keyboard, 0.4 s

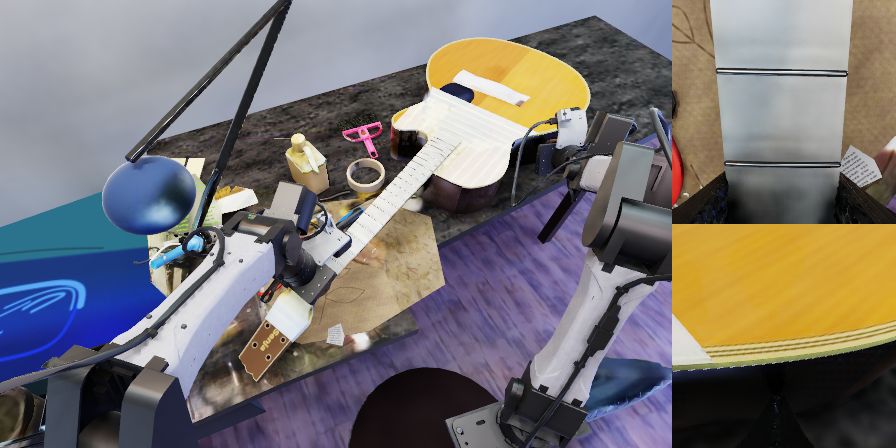R 405 650 603, -6 54 84, 100 0 7, 0. L -99 621 286, 16 97 18, 74 1 -67, 43. Camera 717, -8 83 55, 100 10 0

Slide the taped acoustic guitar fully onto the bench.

L> x43
